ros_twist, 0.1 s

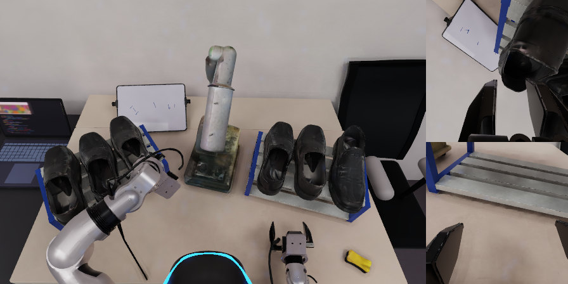R 274 -255 56, 97 -11 -22, -8 -99 15, 86. L 389 161 252, 73 19 -65, -57 70 -44, 26. Camera 1 3 837, 61 -3 -79, -2 -100 2

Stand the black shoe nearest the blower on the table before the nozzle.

right_twist: {linear: {x: 0.000, y: 0.000, z: 0.000}, angular: {x: 0.00, y: 0.00, z: 0.00}}
right_gripper: {position: 0.086}
left_twist: {linear: {x: 0.003, y: 0.052, z: 0.016}, angular: {x: 0.25, y: 0.02, z: -0.09}}
left_gripper: {position: 0.026}
